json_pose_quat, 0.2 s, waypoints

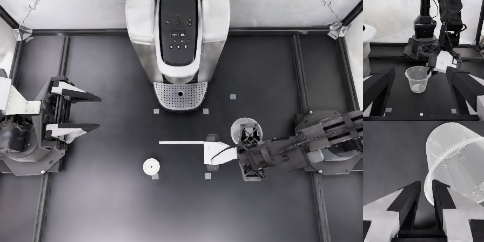R -27 -204 78, 24 -18 -95, 97 3 24, 12. L 6 177 311, 2 -100 3, -100 -2 2, 52. Camera -150 -6 785, 28 1 -96, 0 -100 -1
{"right": {"position": [-0.027, -0.204, 0.078], "rotation": [0.153, 0.696, 0.701, 0.021], "gripper": 0.012}, "left": {"position": [0.006, 0.177, 0.311], "rotation": [0.507, 0.503, -0.482, 0.507], "gripper": 0.052}}

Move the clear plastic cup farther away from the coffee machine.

{"right": {"position": [-0.026, -0.203, 0.078], "rotation": [0.152, 0.697, 0.701, 0.020], "gripper": 0.022}, "left": {"position": [0.007, 0.158, 0.293], "rotation": [0.421, 0.491, -0.571, 0.506], "gripper": 0.040}}
